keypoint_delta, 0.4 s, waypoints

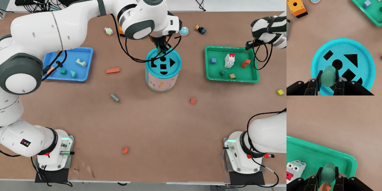R 659 921 677, -5 98 21, 97 0 23, 30. L 73 740 547, 15 98 15, 68 1 -73, 30. Camera 1024, -2 93 36, 100 2 0

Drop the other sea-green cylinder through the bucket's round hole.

R500500500529500507471500494 L518516496482499520523500477
